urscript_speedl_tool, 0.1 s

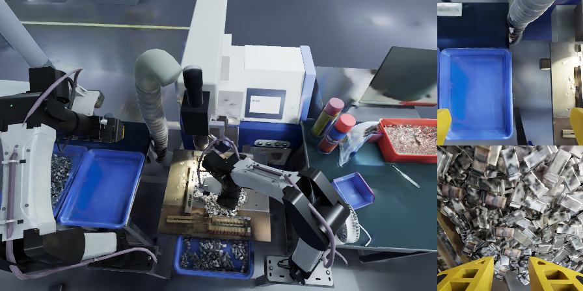R 42 789 286, 1 100 -1, 29 0 96, 27. L -330 519 389, 4 88 48, 100 -1 -8, 94. Camera 872, 1 84 55, 100 -1 0

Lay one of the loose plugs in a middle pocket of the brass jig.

speedl(in_tool([0.000, 0.004, 0.027, 0.00, 0.00, 0.00]), a=5) # right
rq_move(181) # right
speedl(in_tool([0.000, 0.000, 0.000, 0.00, 0.00, 0.00]), a=5) # left
rq_move(0) # left
